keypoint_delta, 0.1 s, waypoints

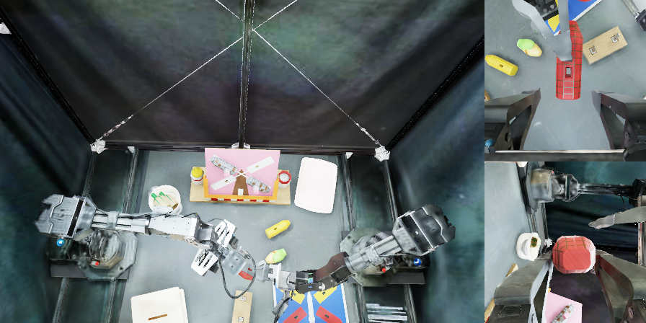R 30 1009 140, -98 16 14, -17 -99 -1, 38. L -15 978 165, 39 91 -15, -57 11 -82, 55. Camera 1244, 2 90 43, 100 -3 0

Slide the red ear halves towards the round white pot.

R500500501494463499506537499 L510522492498499494504498501
